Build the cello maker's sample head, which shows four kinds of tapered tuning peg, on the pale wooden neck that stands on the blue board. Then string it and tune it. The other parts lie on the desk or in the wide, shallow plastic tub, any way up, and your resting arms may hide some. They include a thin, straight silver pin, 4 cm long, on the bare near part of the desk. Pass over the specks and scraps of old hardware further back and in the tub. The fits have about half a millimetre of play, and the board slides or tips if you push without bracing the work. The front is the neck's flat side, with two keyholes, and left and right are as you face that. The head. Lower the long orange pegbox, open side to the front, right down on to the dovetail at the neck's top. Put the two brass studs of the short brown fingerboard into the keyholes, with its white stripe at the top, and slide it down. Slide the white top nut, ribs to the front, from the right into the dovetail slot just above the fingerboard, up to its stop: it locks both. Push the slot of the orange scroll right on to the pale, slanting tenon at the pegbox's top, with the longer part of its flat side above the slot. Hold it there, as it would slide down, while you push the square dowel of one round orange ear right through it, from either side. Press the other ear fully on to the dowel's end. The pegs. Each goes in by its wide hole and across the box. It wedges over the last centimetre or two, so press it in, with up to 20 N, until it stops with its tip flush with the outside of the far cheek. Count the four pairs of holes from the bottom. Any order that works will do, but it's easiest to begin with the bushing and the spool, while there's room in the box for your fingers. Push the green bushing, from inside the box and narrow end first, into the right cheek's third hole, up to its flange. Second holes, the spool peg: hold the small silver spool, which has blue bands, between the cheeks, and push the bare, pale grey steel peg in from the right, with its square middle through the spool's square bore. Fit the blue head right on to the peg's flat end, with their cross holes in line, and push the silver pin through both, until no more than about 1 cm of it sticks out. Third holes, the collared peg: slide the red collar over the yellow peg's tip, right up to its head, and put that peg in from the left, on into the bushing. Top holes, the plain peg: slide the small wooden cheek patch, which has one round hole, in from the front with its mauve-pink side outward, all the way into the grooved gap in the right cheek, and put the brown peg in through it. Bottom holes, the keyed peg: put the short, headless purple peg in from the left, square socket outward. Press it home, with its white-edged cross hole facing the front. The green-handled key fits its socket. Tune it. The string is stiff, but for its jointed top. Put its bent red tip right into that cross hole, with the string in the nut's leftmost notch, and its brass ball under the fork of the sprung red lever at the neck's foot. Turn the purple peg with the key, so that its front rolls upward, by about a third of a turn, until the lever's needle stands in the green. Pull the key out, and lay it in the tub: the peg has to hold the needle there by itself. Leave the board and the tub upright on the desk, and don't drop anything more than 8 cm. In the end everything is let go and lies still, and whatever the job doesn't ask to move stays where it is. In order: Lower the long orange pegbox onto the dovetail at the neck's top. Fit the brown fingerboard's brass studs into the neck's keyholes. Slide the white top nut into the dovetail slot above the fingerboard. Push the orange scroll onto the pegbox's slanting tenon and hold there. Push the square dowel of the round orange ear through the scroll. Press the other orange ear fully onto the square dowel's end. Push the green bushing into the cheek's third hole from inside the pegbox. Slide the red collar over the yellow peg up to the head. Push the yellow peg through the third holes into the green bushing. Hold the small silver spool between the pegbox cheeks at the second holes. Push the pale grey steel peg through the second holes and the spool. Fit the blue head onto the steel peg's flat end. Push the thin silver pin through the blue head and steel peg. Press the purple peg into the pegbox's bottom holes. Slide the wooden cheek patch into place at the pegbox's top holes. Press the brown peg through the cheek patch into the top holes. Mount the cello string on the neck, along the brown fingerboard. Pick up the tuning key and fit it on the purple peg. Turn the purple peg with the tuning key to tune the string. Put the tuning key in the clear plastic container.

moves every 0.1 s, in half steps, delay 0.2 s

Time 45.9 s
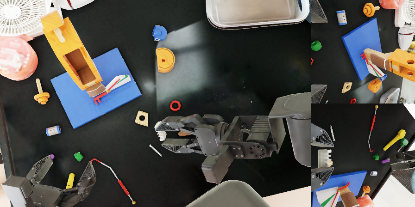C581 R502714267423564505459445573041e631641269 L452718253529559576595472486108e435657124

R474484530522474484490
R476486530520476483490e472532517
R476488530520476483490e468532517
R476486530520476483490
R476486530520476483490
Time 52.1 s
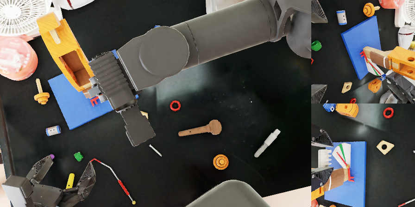C581 R473703294487596524411500454041e565634301 L452718253529559576595472486108e435657124

R511504504
R504506499
R504506499e498488501
R506506500e499488502
R507502504
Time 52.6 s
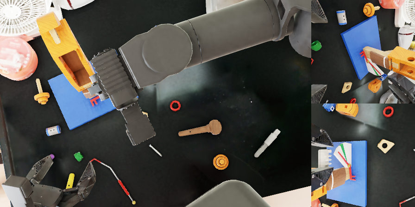C581 R473702294486596523411498455041e566634302 L452718253529559576595472486108e435657124

R508504502
R508504502
R508504502
R506502502
R504502501
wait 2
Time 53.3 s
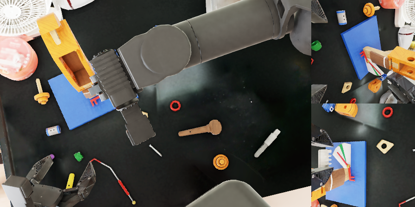C581 R474703294487596523411499455041e566632302 L452718253529559576595472486108e435657124

R498500499500504500490
R494500498
R490500493
R490502493
R489502495
R487500494e487488500
R491500495e491486501
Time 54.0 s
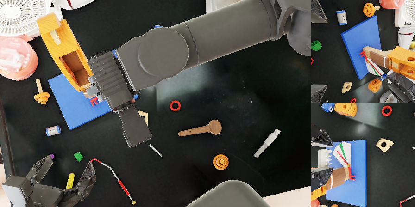C581 R473703293488596524410499457041e565632302 L452718253529559576595472486108e435657124

R496500499
hold
hold
hold
R489500495
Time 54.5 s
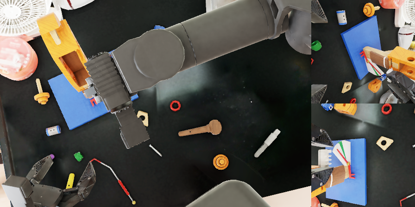C581 R472703293488596524410499457041e563631302 L452718253529559576595472486108e435657124

R480500490
R476500489
R476500489
R485500493
R487500494
R487500494e485486500
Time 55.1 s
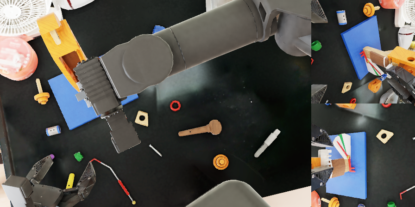C581 R467703291487596524410499456041e558631301 L452718253529559576595472486108e435657124

R486500491e484484499
R491500495
R491500495
R489500495
R487500494
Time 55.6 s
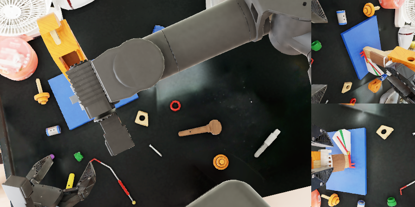C581 R464703290487596524410499457041e555630301 L452718253529559576595472486108e435657124

R489500495
R493500496
hold
hold
hold
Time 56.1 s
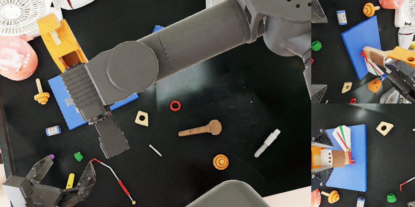C581 R462703289487596524410499456041e553630300 L452718253529559576595472486108e435657124

R498500499500500500514
R498500499500500500512
R500500500499500502510
R501500502
hold
hold
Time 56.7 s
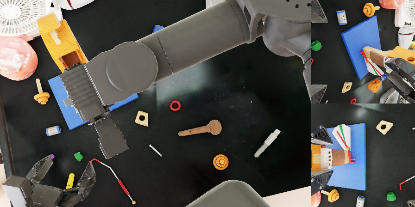C581 R462703288487596523410498456051e553630300 L452718253529559576595472486108e435657124

hold
R503484497 L521496519501490498460
R504468493 L542494540501480498460
R503462490 L559488547502480499460
R504462493 L558488549502482499473
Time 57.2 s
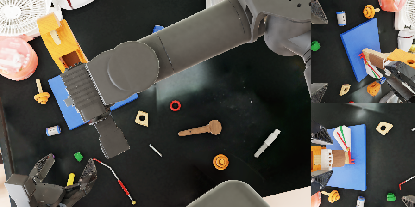C581 R463700288487596523410499457051e554629301 L455718257522559577596472494089e438662127

R504462493 L561490552502482499490
R504462493e501464504 L561490552502484499500
R501476496e497464503 L562492550502488499500
R501488502 L559496552502490501500
R501498502 L561500552499490502500
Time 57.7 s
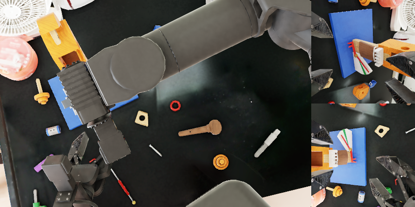C581 R463692286487596523410498457051e554624301 L468717269509559580596473509063e450677136

L562504550499492502500
L564504549501496504500
Re496480501 L563508548500496506500
Re496478501 L563508548502500507500
L563512546503502509500
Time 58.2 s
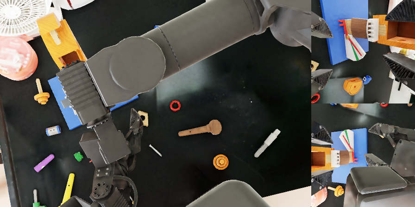C581 R464692286487596523410498457051e554622301 L482718281500559581596477516063e462687150

L561512546503500509500
L566514545505502512500
L561516546506504514500e502512555
L557518540504504514500e496510555
L535510528503504509500
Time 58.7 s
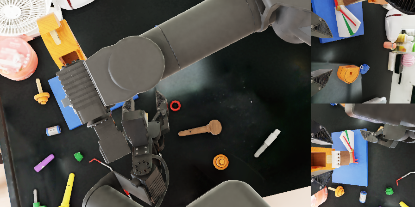C581 R464692286487596524410498457051e554620302 L497721292495556583598487515063e469692162

Re496484499 L531508522504504507500
Re496482499 L527510523505502510500
L530512520503502509500e492502533
L523510515504502507500e484502533
L516506515504502507500
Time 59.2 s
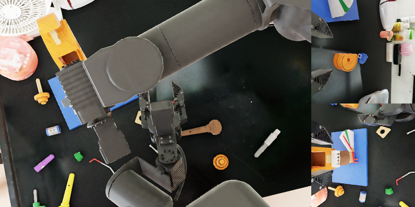C581 R464692286487596524410498457051e554618302 L504723298492552585599494513063e469693170

L514508510502502507500
L514504509
L510504507501500502500e485500521
L510504509503500503500e482498524
L510504509503502505500
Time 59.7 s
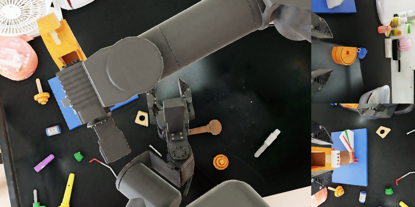C581 R464692286487596523410498457051e554617302 L508725301490550586599498512063e468693176

L506504506
L503502503
Le491500508
Le492500506
hold
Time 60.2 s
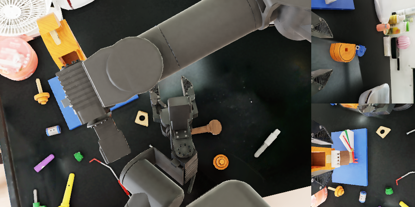C581 R464692286487596523410498457051e554617302 L510725302490549587599500511063e466693179

hold
hold
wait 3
L497508524
L493512542
L491506537
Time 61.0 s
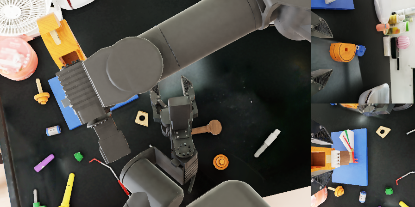C581 R464692286487596523410498457051e554617302 L510726303490549587599500511063e465693180

L493506531
L495508530e484494537
L494504525e481494536
L493504523
L499508516
